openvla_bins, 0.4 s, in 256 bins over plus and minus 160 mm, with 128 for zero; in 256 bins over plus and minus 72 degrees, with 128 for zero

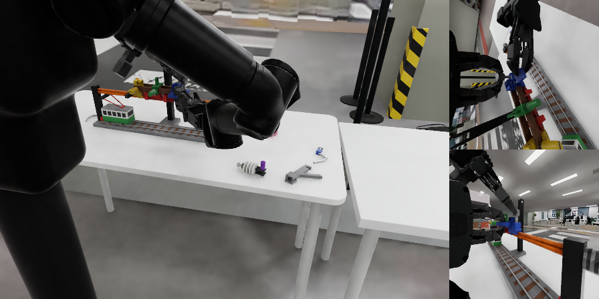R -165 -184 1083, -48 -41 77, 2 88 48, 12. L -146 -242 1093, 52 47 71, -59 -40 70, 22. Camera 559, 1 -86 -50

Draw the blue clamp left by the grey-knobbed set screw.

128 128 128 128 128 129 73 128 128 128 128 128 128 48
